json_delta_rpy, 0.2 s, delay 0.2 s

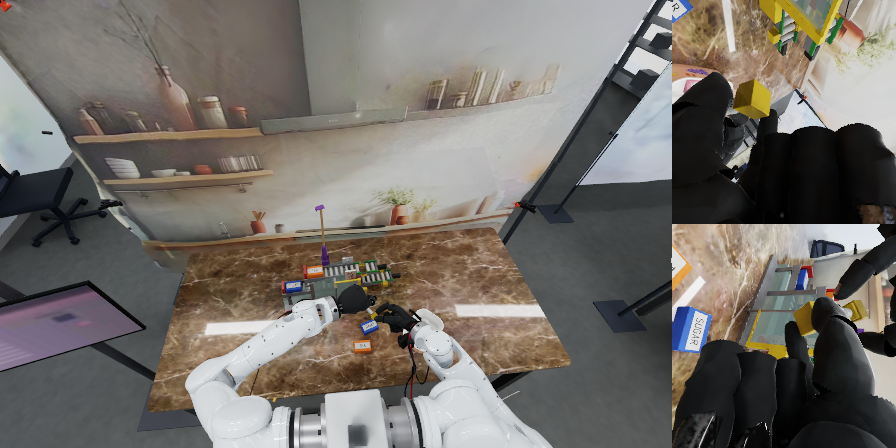R 365 -125 209, 33 92 21, -66 6 75, 20, tips 11 -127 206, 17 -158 189, -24 -127 100, -12 -129 91, 9 -120 82. L 409 -79 246, 27 -35 -89, 45 -77 44, 39, tips -31 118 205, -17 163 197, -28 125 101, -16 122 93, 2 118 86. Camera -85 28 1237, 66 -3 -75, -7 -100 -2

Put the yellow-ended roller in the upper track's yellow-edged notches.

{"right": {"position": {"x": 26.8, "y": 1.2, "z": 11.7}, "rotation": {"roll": 0.2, "pitch": 5.5, "yaw": -5.1}, "grip": 0.00}, "left": {"position": {"x": -10.7, "y": 3.0, "z": 16.0}, "grip": 0.42}}
